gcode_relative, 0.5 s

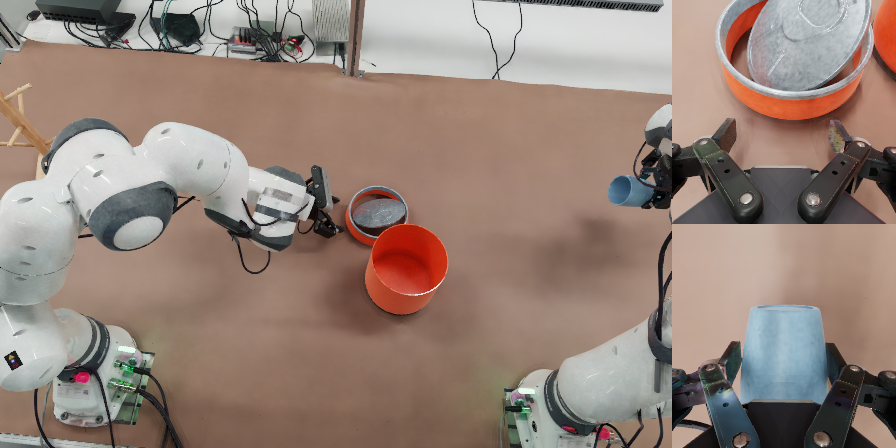R 506 -762 163, -1 3 -100, -100 -6 1, 71. L 430 -2 25, 18 -68 -71, -97 -26 0, 84. Camera -141 -20 1124, 45 2 -90, 10 -100 2

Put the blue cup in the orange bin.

T1 G91 G1 X-20.8 Y51.6 Z7.7 A0.1 B0.0 C1.3 S30.5
